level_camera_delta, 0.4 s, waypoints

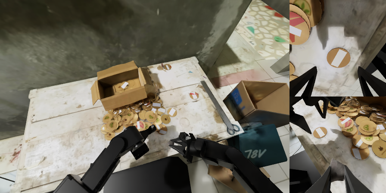R 129 614 102, -74 60 29, 43 9 90, 22. L -38 640 101, 1 100 1, 57 0 -82, 73. Base. Camera 688, 0 87 49, 100 -1 0

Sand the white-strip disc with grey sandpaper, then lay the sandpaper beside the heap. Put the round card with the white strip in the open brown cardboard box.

R499499500501499501494 L501519496500500500501 B499500501
